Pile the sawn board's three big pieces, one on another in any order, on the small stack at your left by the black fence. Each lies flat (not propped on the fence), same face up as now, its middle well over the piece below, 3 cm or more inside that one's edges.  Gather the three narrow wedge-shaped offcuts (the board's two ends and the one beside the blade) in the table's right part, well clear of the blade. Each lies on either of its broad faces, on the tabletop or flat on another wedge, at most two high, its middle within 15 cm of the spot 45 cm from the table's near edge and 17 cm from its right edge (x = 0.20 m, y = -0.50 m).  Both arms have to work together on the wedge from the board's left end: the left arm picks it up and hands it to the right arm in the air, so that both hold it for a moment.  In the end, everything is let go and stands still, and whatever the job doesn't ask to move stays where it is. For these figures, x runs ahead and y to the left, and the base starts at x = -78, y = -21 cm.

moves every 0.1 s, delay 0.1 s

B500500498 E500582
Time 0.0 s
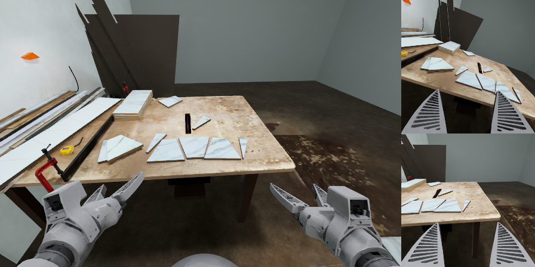C534 R572606329505536593600500495119e547562169 L438600335501532595594467510119e456563170 E500535

E500580
E500534
E500505
hold
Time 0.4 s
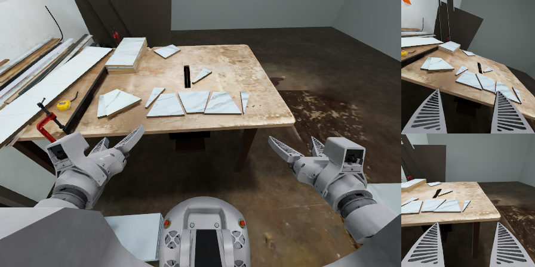C548 R574600334503536593600500497119e553556174 L440595337499532595594467512119e462558173 E500548

B505500500
B510500500
B515500500
B519500501
B521500501
B522499501
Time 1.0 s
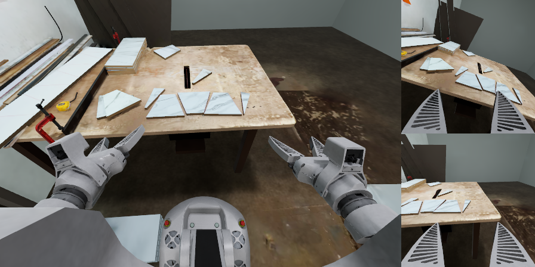C549 R572600333504536593600500496119e548556173 L438595338500532595594467511119e457558173 E500548

B522499501
B522499501
B522499501
B522499501
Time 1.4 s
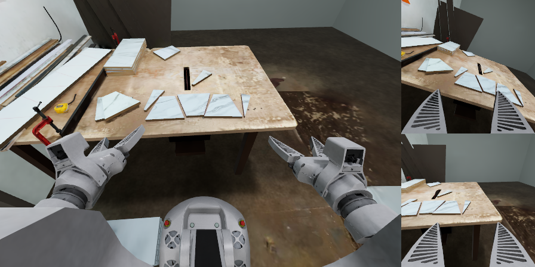C549 R572602338504536593600500496119e548558177 L438597342500532595594467511119e457560177 E500548

B522499502
B522499502
B522499502
B522499501
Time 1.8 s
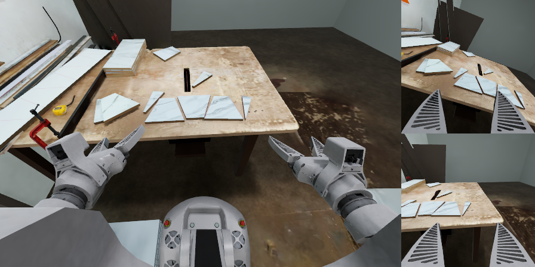C549 R571603331504536593600500496119e547560171 L437598336500532595594467511119e456561171 E500548

B522499501
B522499502
B522499502
B522499502
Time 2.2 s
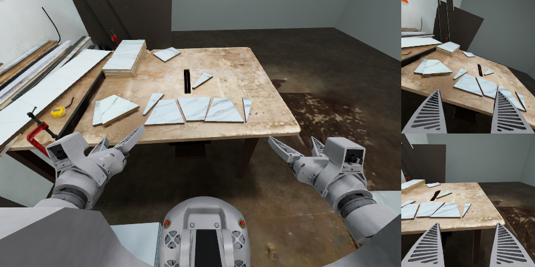C549 R574604335504536593600500496119e550560174 L440599339500532595594467511119e459562174 E500548

B522499502
B522499501
B522499501
B522499501
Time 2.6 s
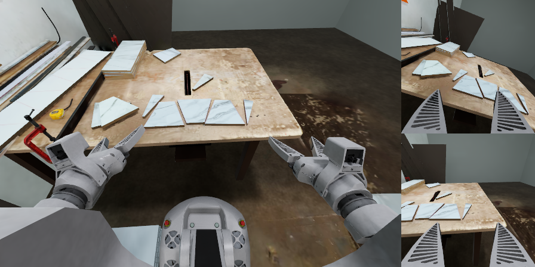C548 R575601335504536593600500496119e551557174 L440596339500532595594467511119e460559174 E500548

B522499502
B522499502
B522499502
B522499501
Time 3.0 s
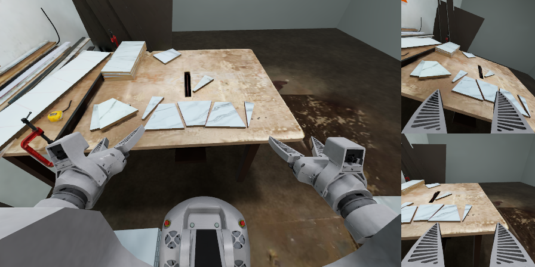C550 R571603332504536593600500496119e548560172 L437598337500532595594467511119e457561172 E500548

B522499501
B522499502
B522499502
B522499502
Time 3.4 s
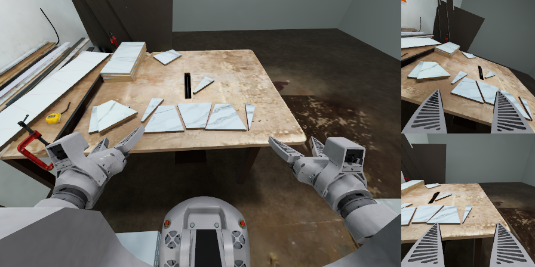C548 R573602333504536593600500496119e550558172 L439597337500532595594467511119e459560172 E500548

B522499502
B522499501
B522499501
B522499501
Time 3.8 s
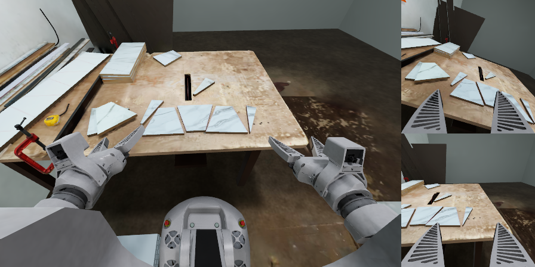C548 R574600335503536593600500496119e551556174 L440595338499532595594467511119e460558174 E500548

B522499502
B522499502
B522499502
B522499502
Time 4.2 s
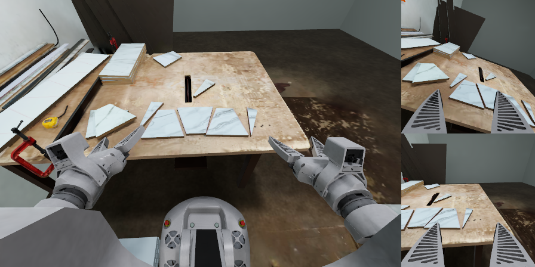C550 R574601333503536593600500497119e552557173 L440596336499532595594467512119e461559172 E500548

B522499501
B522499501
B522499501
B522499502
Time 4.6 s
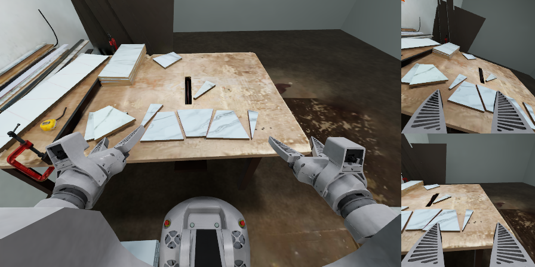C548 R574597332504536593600500496119e550553172 L440592337500532595594467511119e459555172 E500548

B522499502
B522499502
B522499501
B522499501
